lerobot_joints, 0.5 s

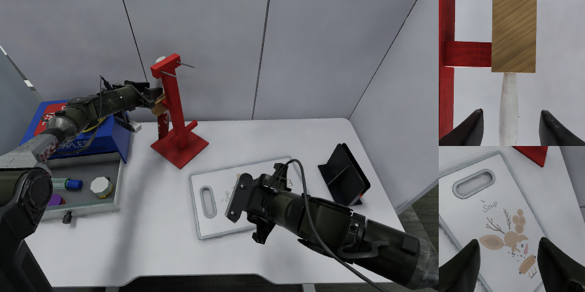R joints 60 71 -53 -32 45 -2, 233 -74 234, 60 29 -74, 79 -32 52, 45. L joints 3 113 -90 -90 35 -78, 571 200 253, 79 -53 -30, 56 83 0, 45. Camera -11 -10 699, 63 2 -78, 1 -100 -2
{"right_j1.pos": 60.1, "right_j2.pos": 71.1, "right_j3.pos": -53.4, "right_j4.pos": -31.8, "right_j5.pos": 45.4, "right_j6.pos": -1.5, "right_grip.pos": 45, "left_j1.pos": 3.2, "left_j2.pos": 113.4, "left_j3.pos": -89.5, "left_j4.pos": -90.3, "left_j5.pos": 34.9, "left_j6.pos": -78.4, "left_grip.pos": 45}

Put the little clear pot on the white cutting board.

{"right_j1.pos": 60.1, "right_j2.pos": 71.1, "right_j3.pos": -53.4, "right_j4.pos": -31.8, "right_j5.pos": 45.4, "right_j6.pos": -1.5, "right_grip.pos": 46, "left_j1.pos": 4.3, "left_j2.pos": 111.2, "left_j3.pos": -86.8, "left_j4.pos": -89.9, "left_j5.pos": 36.2, "left_j6.pos": -77.4, "left_grip.pos": 46}
